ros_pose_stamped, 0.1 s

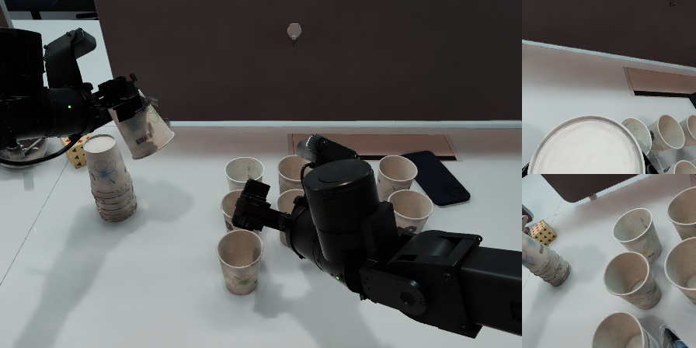R 362 -6 187, 81 42 -41, 15 -83 -54, 86. L 507 203 244, 78 -44 -44, -22 -86 47, 56. Camera -34 11 583, 76 0 -65, 0 -100 0
right_pose: {position: {x: 0.3616, y: -0.0059, z: 0.1872}, orientation: {x: -0.838, y: 0.066, z: -0.461, w: 0.285}}
right_gripper: {position: 0.0858}
left_pose: {position: {x: 0.5069, y: 0.2033, z: 0.2441}, orientation: {x: 0.847, y: 0.013, z: 0.458, w: 0.268}}
left_gripper: {position: 0.0556}

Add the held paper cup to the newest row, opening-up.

right_pose: {position: {x: 0.3628, y: -0.0170, z: 0.2150}, orientation: {x: -0.810, y: 0.231, z: -0.388, w: 0.373}}
right_gripper: {position: 0.0872}
left_pose: {position: {x: 0.4815, y: 0.1511, z: 0.2408}, orientation: {x: 0.819, y: 0.198, z: 0.396, w: 0.364}}
left_gripper: {position: 0.0490}
